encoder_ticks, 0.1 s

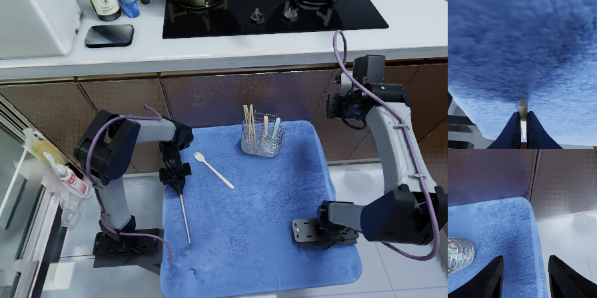R joints -8 67 70 -57 0 0, 298 -350 254, 58 -8 -81, -13 -99 0, 35. L joints -31 110 60 -65 18 -39, 159 152 24, -50 -7 -86, 20 -98 -4, 4. Camera -186 10 840, 53 -2 -85, -6 -100 -1
1958,2815,2846,1396,2048,2047,35,1692,3297,2733,1309,2257,1601,4

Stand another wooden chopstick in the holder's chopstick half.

1958,2815,2846,1396,2048,2047,35,1655,3182,2826,1233,2252,1621,0
